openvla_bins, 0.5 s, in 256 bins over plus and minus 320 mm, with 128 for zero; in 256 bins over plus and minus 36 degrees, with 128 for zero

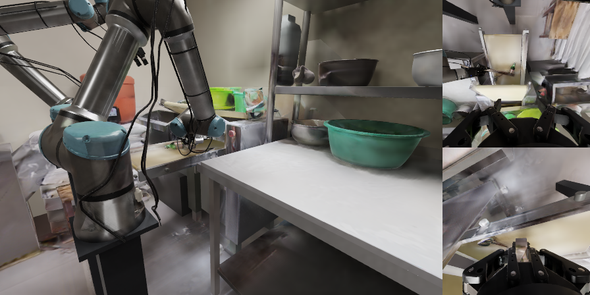R -159 -9 1095, -23 57 79, -94 10 -34, 25. L -418 -441 1089, 38 74 56, -66 -21 72, 88. Camera 378, 0 -96 -29

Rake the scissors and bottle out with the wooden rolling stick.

121 130 124 129 96 120 0 128 128 128 128 128 128 255
